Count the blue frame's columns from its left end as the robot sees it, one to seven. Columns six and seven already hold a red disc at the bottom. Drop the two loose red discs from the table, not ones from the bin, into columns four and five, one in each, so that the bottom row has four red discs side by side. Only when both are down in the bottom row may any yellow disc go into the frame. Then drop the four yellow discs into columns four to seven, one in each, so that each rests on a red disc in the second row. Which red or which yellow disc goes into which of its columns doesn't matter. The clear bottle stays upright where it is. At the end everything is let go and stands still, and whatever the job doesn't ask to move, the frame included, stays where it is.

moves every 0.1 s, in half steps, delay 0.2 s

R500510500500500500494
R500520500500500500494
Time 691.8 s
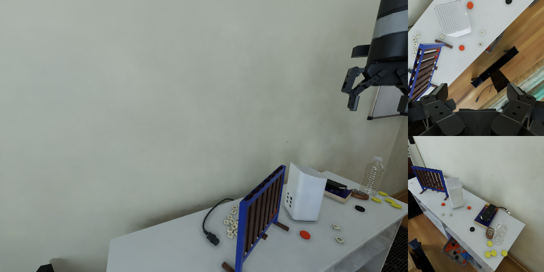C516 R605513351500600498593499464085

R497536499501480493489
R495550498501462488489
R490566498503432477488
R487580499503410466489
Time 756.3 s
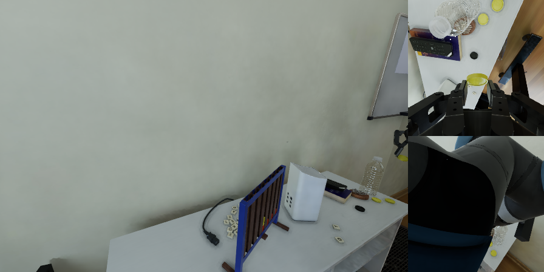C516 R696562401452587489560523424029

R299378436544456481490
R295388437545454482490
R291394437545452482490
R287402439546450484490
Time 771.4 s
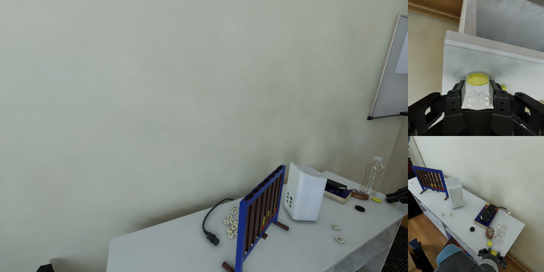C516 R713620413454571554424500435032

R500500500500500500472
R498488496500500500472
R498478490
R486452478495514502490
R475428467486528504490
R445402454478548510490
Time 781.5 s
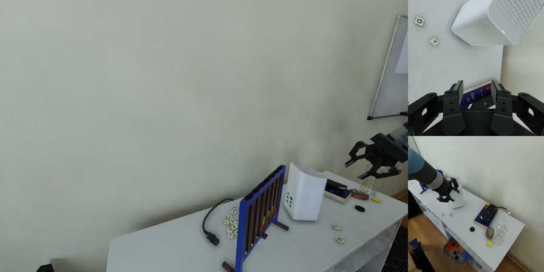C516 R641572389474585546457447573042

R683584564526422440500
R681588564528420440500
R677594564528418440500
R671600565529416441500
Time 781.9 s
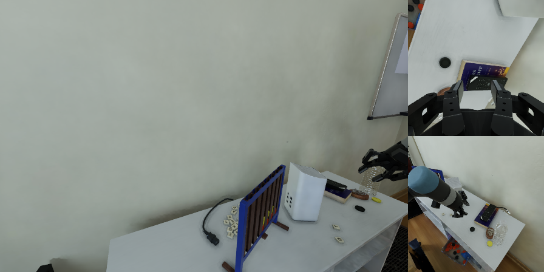C516 R663582397480585548424455547042

R658604561530418443500
R646608558528418444500
R621606552528424449500
R602604547526430454500
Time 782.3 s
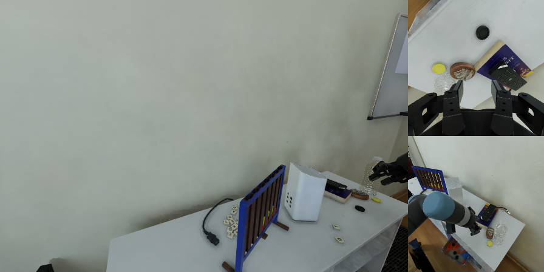C516 R684593405483584552405473513042

R573596538521442462500
R551588532518454470500
R529570522512468482500
R515556515508480488500
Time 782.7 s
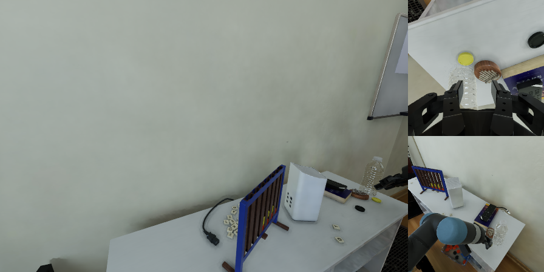C516 R697605410483581556402493482042

R507536510504490494500
R502522505503494497500
R501512502
R498508501
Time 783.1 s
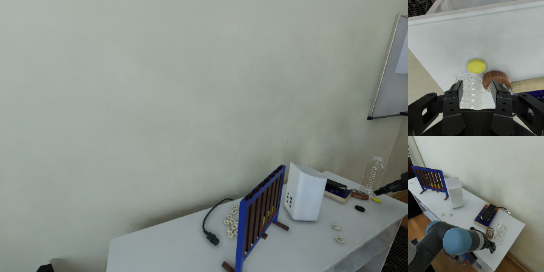C516 R700612413483580557404500472042

R498504501
hold
hold
hold
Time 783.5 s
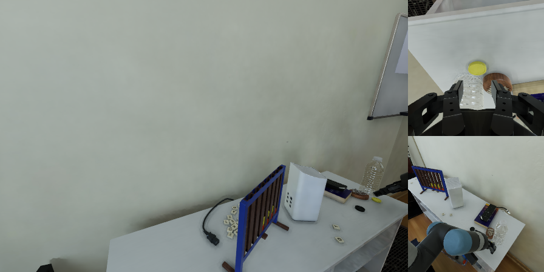C516 R700613413483580558404500471042

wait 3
R501508502
R500514504
R499524507
R498532510
R496536511
R496536511
R496530511
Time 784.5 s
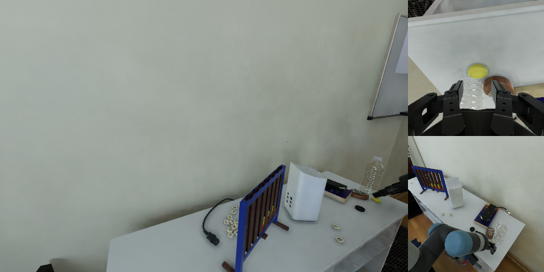C516 R700616413483580558404501470042

R497524508
R498516505498502501495
R497510503498502501495
R498504501498502501495
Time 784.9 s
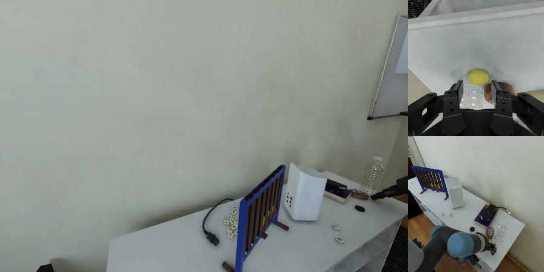C516 R700620415483580558404501470042

R498504501
R497504499
hold
hold
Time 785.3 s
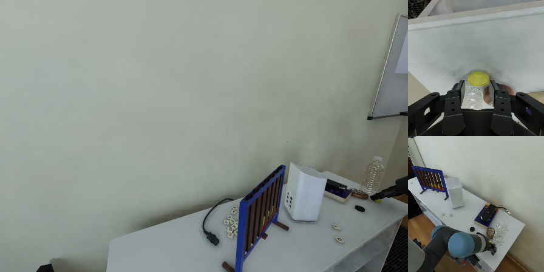C516 R700620415483580558404500471037

hold
hold
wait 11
R500498500500500500463
R500498500500500500463
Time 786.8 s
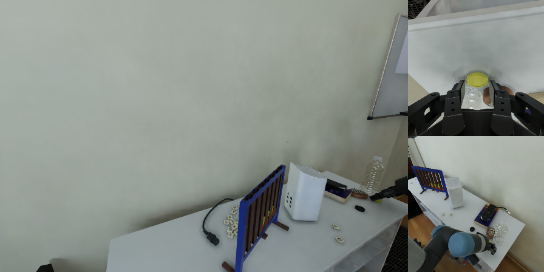C516 R700621415483580557404500471037

R500498500500500500463
hold
R500498500500500500472
R500498500500500500471
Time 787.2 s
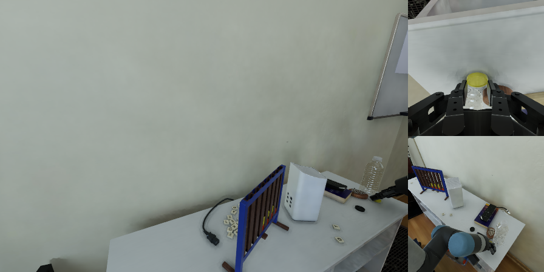C516 R700621415483580557404500471029

R503496497500500500471
R503494492
R509480490
R514468487
R514442483496512506490
R513418479490522511490
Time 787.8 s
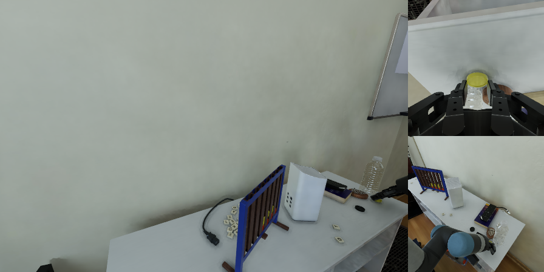C516 R700619414483580557404500471029

R484390474482542519490
R456370469475558527490
R417360465469570533490
R385356461465578539490
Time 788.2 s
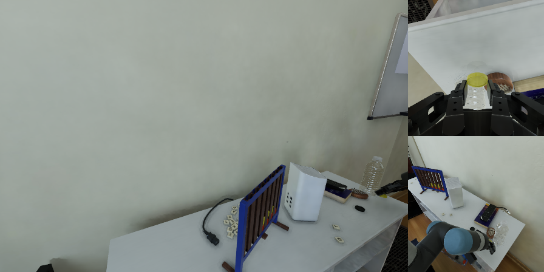C516 R701610412484581556402495479029

R356360456465582544490
R339368453466584546490
R325378446465582548490
R319386442465582548490
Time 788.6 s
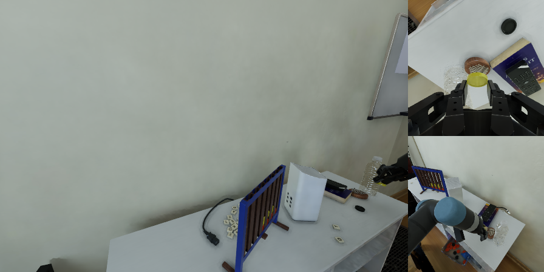C516 R688593408487586549403479512029

R313394438465580550490
R308400436468580551490
R305408435469580553490
R303412434469580553490
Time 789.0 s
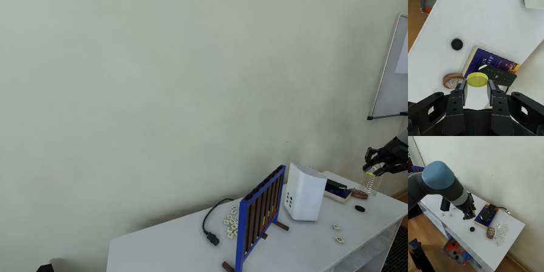C516 R667578401484590541419464547029

R301418435470580555490
R298422434470578557490
R296428435471578559490
R296432435471578559490
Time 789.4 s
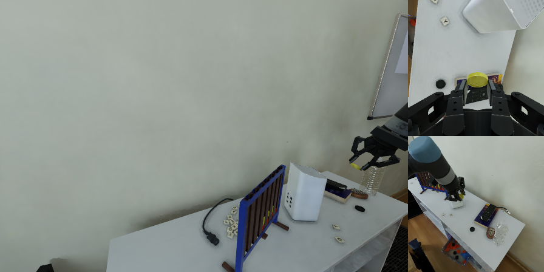C516 R644567394476590536449457575029

R297438436472576560490
R298442438474576560490
R301450439474574560490
R303454440474574560490
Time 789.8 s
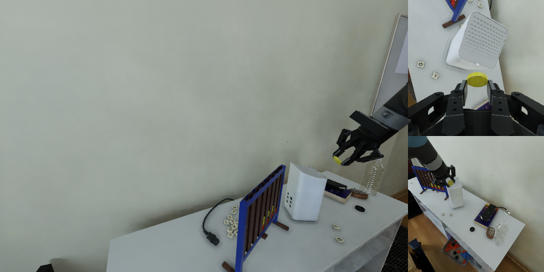C516 R619559386466587535487459590029

R309462444476572559490
R313468447476572561490
R327476454479568557490
R337484458478566555490
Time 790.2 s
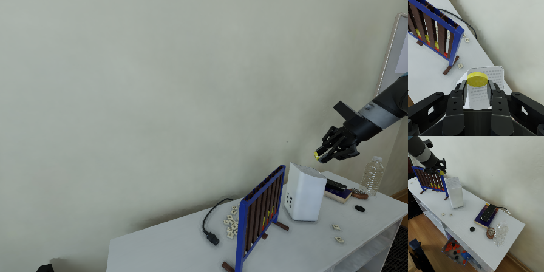C516 R596553379457582539525470592029

R360496465481558550490
R380506470483554547490
R408518479486542537490
R432528489489532529490
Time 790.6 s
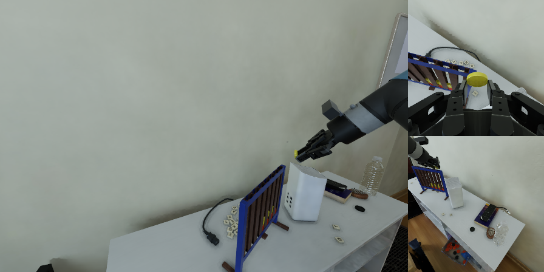C516 R576551375451574545555486583029

R456532495493520518490
R474534501496512511490
R487526501498506505490
R495518502
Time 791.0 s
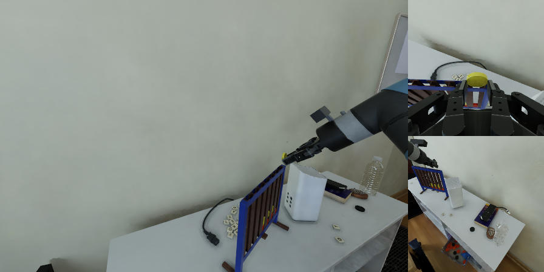C516 R567553373448570549567498574029

R496512502
R498508501
R498504501
hold
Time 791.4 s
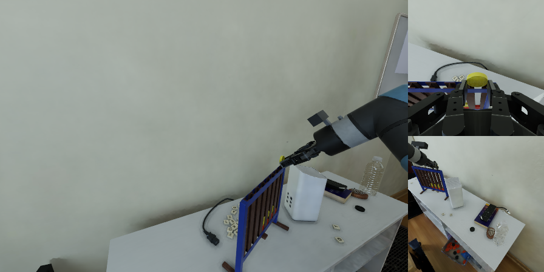C516 R566555373448569550569500573029

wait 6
R499502503
R495504504
R496508506
R496510506
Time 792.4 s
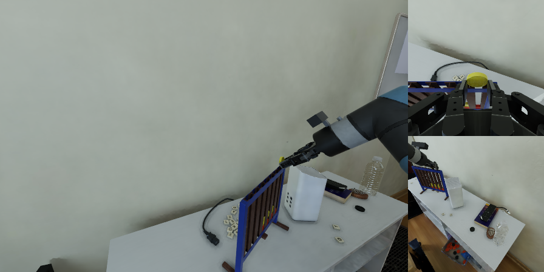C516 R566556373448569550569500573029

R497512508
R499512507
R499512507
R500510504
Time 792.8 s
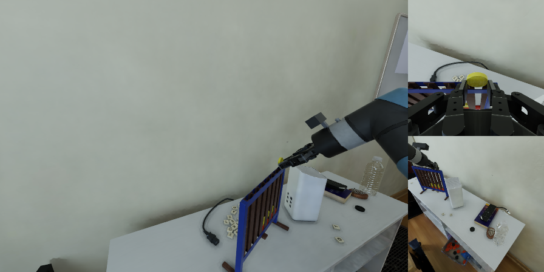C516 R565557374448569550569500573029

R500510504
R502510504
R501508502
R501504502
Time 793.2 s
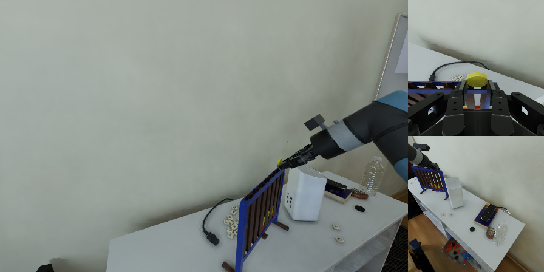C516 R565559375448569550569500573029

hold
hold
hold
R500500500500500500514
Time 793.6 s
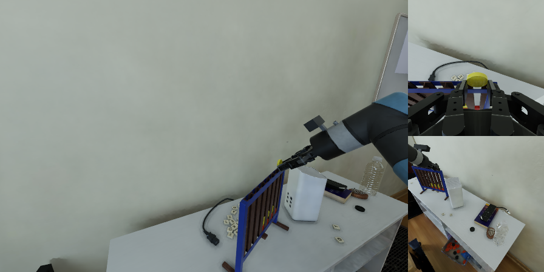C516 R565559375448569550569500573029

R500500500500500500512
R500500500500500500522
R500500500500500500522
R502496499500500500523
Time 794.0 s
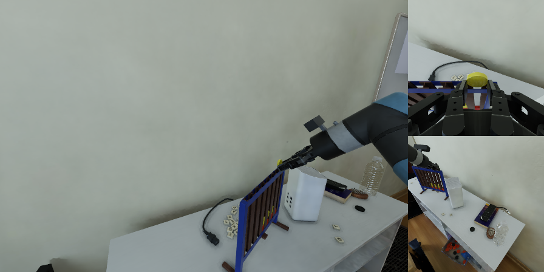C516 R565559375448569550569500573030

R504490498500500500514
R508474494500500500518
R511460491500500500516
R519442483500500500530
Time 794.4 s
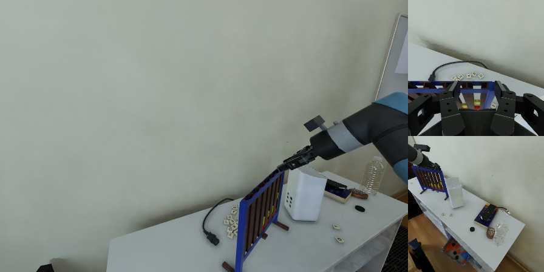C516 R565559375448569550569500573053

R523428477500500500529
R530416469500500500519
R534410463500500500517
R535414461500500500505
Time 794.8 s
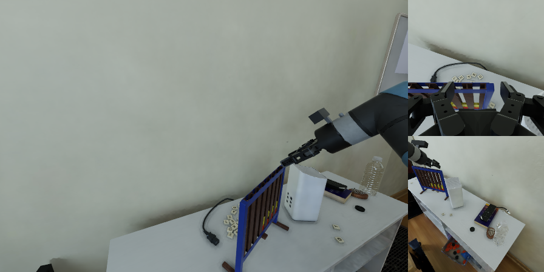C516 R567553373448569550569500573073

R537422460
R530438465
R526450471
R519466479
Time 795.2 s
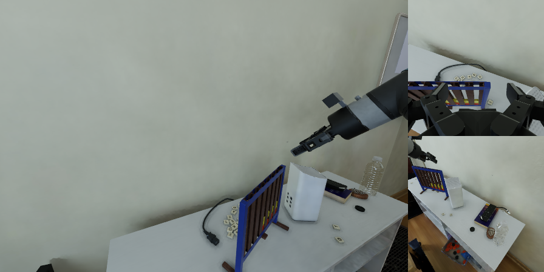C516 R571542369448569550569500573084

R512478488
R506488493
R503494497
R502496499
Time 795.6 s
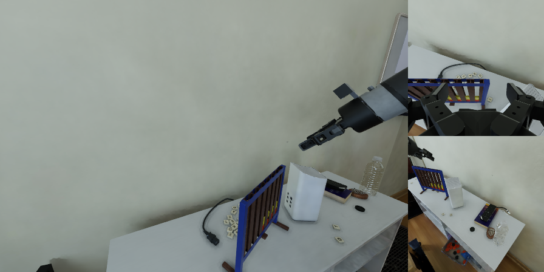C516 R574538366448569550569500573084

hold
hold
hold
hold
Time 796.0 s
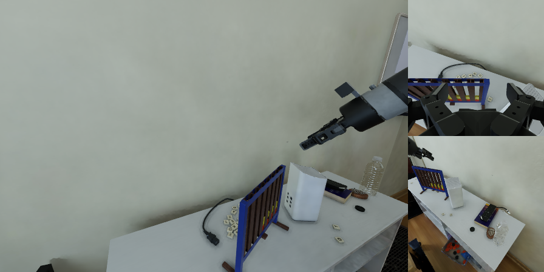C516 R574537366448569550569500573084

hold
hold
hold
hold
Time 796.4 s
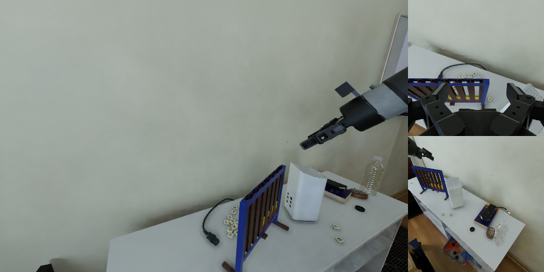C516 R574537366448569550569500573084

hold
hold
hold
hold
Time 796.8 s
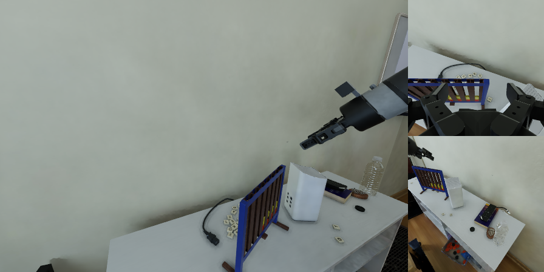C516 R574537366448569550569500573084

hold
hold
hold
hold
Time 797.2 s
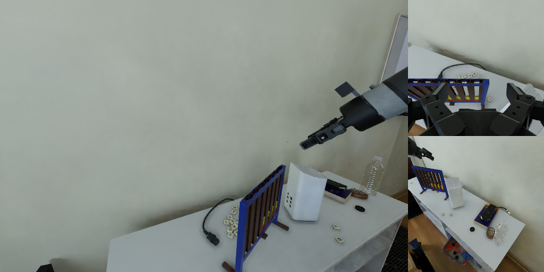C516 R574537366448569550569500573084

done
